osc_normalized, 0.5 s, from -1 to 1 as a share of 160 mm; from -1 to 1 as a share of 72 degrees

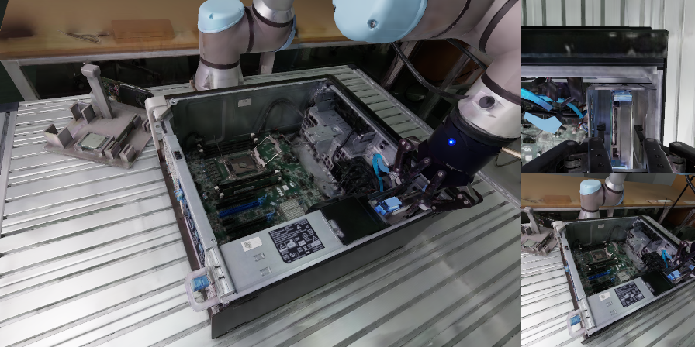R 607 120 163, -1 0 -100, 100 1 -1, 32. Camera 718 -260 499, -55 37 -75, 42 90 14

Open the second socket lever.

[0.006, 0.003, 0.247, 0.000, 0.000, 0.000, 0.28]
